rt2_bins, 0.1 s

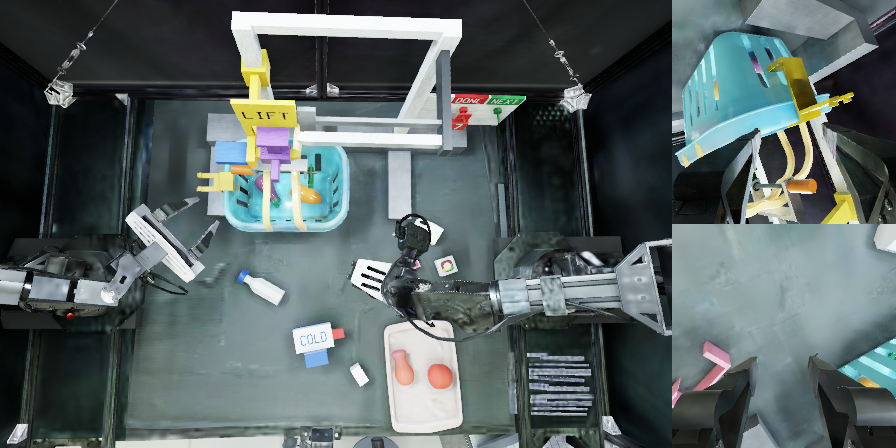R 9 -92 97, 20 29 -93, 31 88 34, 38. L 121 226 144, 67 -47 -57, 71 64 30, 49. Camera 1 -1 899, 14 -3 -99, 0 -100 3

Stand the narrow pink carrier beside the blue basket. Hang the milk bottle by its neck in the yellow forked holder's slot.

0 131 117 127 128 140 109 93 127 128 127 114 145 129 20
